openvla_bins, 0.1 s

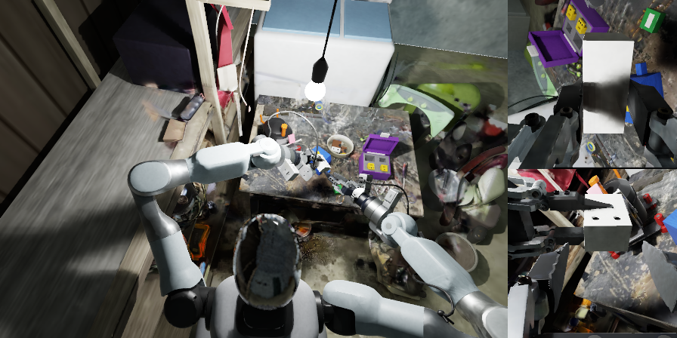R 285 18 1072, -54 -55 64, 73 7 67, 57. L 252 -23 1108, 73 7 68, -56 64 53, 30. Camera 1188, -1 -52 -85

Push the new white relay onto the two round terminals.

124 123 134 128 128 128 160 128 128 128 128 128 128 46
